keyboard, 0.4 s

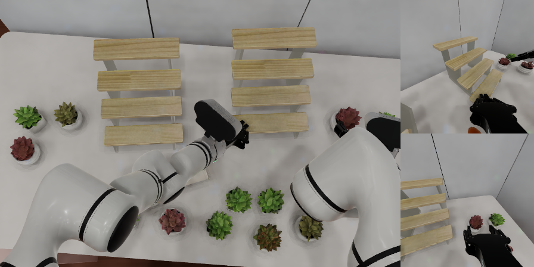R 382 753 280, 18 70 69, 97 -1 -24, 64. L 120 795 303, 54 64 55, 71 0 -70, 7. Camera 850, 2 94 34, 100 -2 0

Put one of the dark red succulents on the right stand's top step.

R> a1 f2 s1
